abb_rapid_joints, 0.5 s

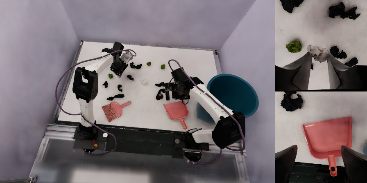R joints 28 80 61 -54 6 19, 240 -188 116, 32 4 -95, 14 -99 0, 83. L joints -16 116 94 -51 6 19, 409 188 81, 26 -17 -95, -58 -81 -1, 28. Camera -161 19 947, 46 3 -89, 8 -100 1
T_ROB_R: MoveAbsJ [27.6,79.7,61.1,-54.0,6.0,18.7], vmax, fine, tool0;
T_ROB_R: g_MoveTo 83.2;
T_ROB_L: MoveAbsJ [-16.4,115.7,94.5,-51.3,6.0,19.3], vmax, fine, tool0;
T_ROB_L: g_MoveTo 27.9;

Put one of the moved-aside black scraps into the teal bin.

T_ROB_R: MoveAbsJ [31.7,90.7,69.6,-55.0,10.1,37.9], vmax, fine, tool0;
T_ROB_R: g_MoveTo 83.9;
T_ROB_L: MoveAbsJ [-6.9,119.9,101.3,-48.3,8.1,21.1], vmax, fine, tool0;
T_ROB_L: g_MoveTo 25.5;
